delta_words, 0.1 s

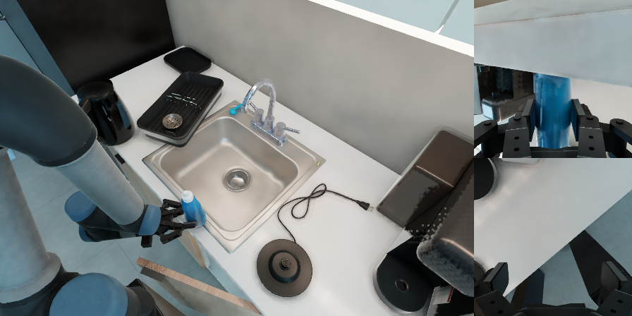R 299 442 -52, 0 100 -1, 5 -1 -100, 85. L -145 703 327, 99 0 11, -11 0 99, 31. Camera 746, -1 79 62, 100 1 0

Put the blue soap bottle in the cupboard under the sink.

R right 0 L left 1 near 1 tipaway 0 close 31
